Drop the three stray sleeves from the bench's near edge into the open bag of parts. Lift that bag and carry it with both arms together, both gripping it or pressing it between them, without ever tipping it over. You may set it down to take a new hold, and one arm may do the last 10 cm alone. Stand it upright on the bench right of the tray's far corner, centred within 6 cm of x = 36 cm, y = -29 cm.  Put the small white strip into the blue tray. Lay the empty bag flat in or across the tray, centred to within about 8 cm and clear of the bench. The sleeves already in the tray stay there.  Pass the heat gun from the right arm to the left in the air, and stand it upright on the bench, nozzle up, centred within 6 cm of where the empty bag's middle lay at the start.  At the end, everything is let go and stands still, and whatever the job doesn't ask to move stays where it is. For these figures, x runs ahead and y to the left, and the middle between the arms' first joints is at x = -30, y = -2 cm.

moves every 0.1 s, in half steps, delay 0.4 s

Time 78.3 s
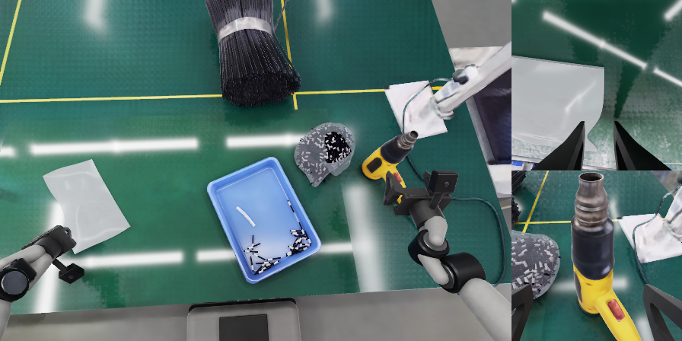C571 R595665306501540592600500499089e601597193 L372713278479586547415509447023e400621187

L533510476496494500500
L535510474496494500500
L541512478496494498500
L539512478496494498500
L541512476496494498500
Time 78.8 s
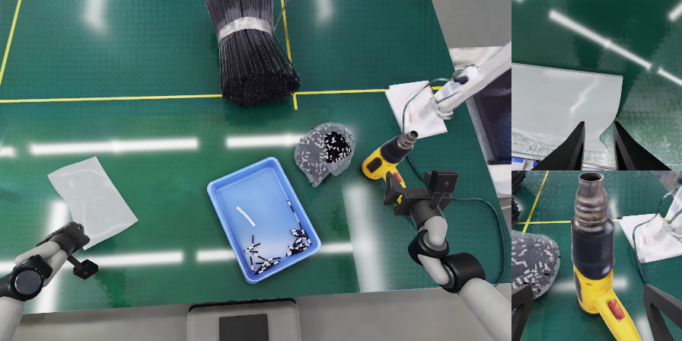C571 R595665306501540592600500499089e601597193 L381713280480585548416511446023e399621185

L541512476496494500500
L539510478496492500500
L543512478496492498500
L545512478496494498500
L543512480496494498500
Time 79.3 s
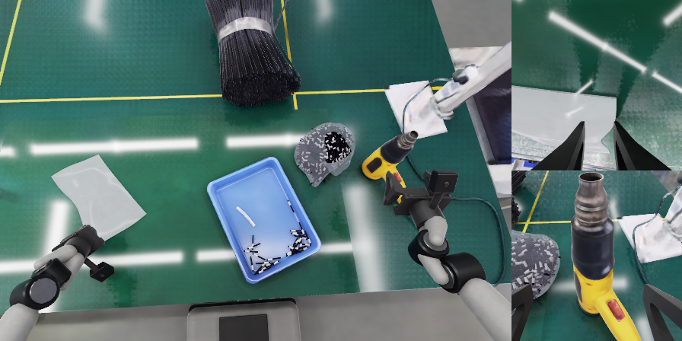C571 R595665306501540592600500499089e601597193 L391713278477585547419511442023e398620181

L543512480496494498500
L545512480496494498500
L547512480496494498500
L531512484496496496500
L513482483
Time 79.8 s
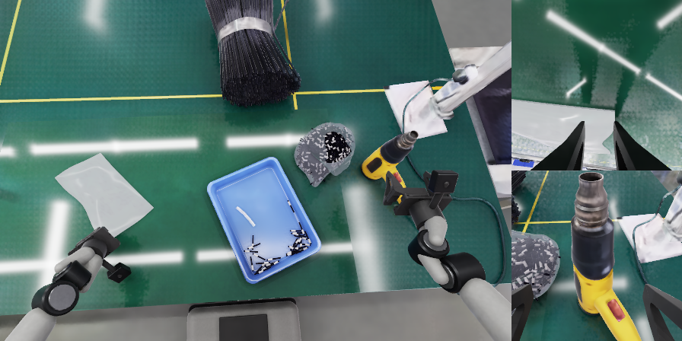C571 R595665306501540592600500499089e601597193 L400713276474585546423510437023e398621180

L501452482
L493458488
L482482495
L494498496
L498500496
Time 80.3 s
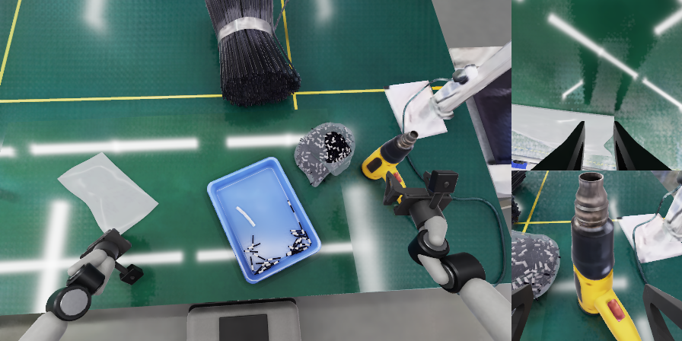C571 R595665306501540592600500499089e601597193 L407710273476587544425512435023e397620179

L498500496
L498502496
L498502496
hold
hold
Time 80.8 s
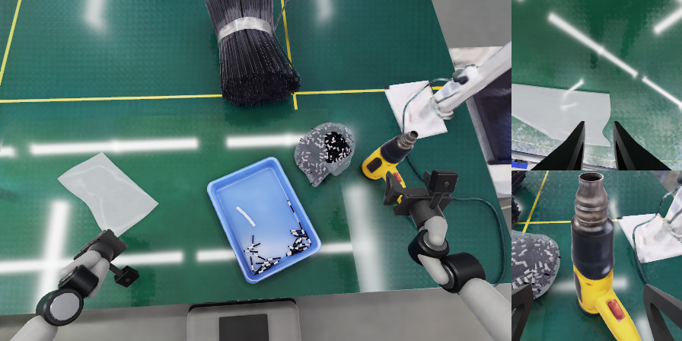C571 R595665306501540592600500499089e601597193 L405707273474586544425511435023e395616178

hold
hold
hold
hold
L513498527498496504500
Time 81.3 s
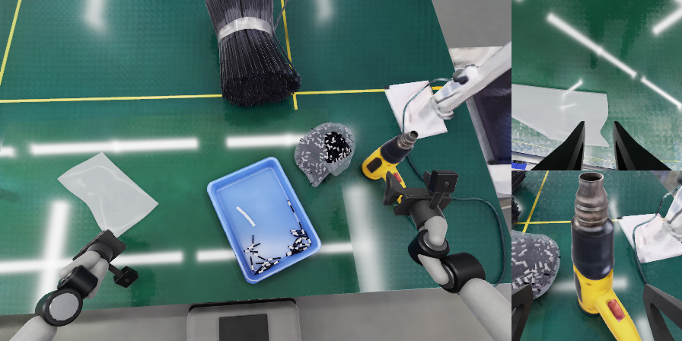C571 R595665306501540592600500499089e601597193 L405707273474586544425511435023e396617179

L527496553494494508500
L535492558
L537486564500498502500
L527492565496494508500
L523490557498496506500
L537484566500498502500
L528488570498496508500
L523490557498496506500
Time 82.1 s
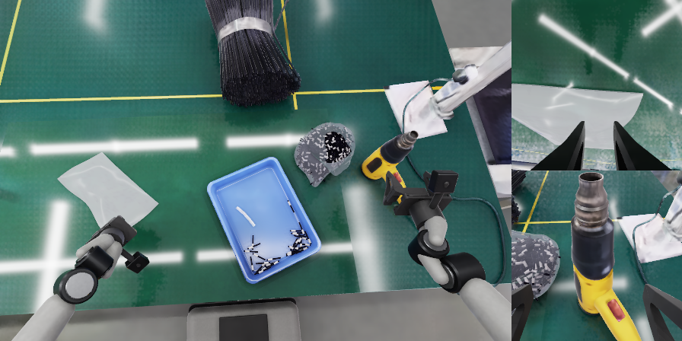C571 R595665306501540592600500499089e601597193 L409709282466587535429501429023e402623186

L537486562500498504500
L529488566496494506500
L525490557498496504500
L531496554500498502500
L520510543498498504500
